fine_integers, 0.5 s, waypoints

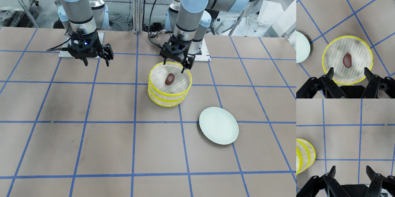R 368 -166 217, 0 1 -100, 0 -100 -1, 87. L 355 176 197, 0 0 -100, -53 -85 0, 88. Camera 815 16 708, -50 6 -87, 2 100 6
36791,-16572,21728,-31357,-66,-29,8743,35538,17556,19692,-30167,8714,-24,8760

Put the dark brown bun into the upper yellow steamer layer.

36782,-16568,21725,-31344,-65,-5,8727,35628,17579,20529,-30161,8710,-91,8760
